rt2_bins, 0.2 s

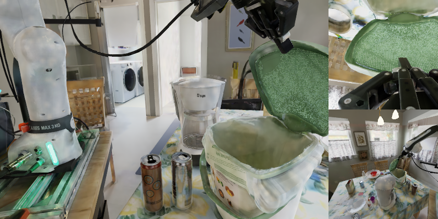R 566 -252 427, 61 -3 -79, 2 100 -1, 0. Camera 260 -623 423, 14 95 -27, 99 -16 -4

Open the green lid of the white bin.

0 133 128 129 128 128 128 255
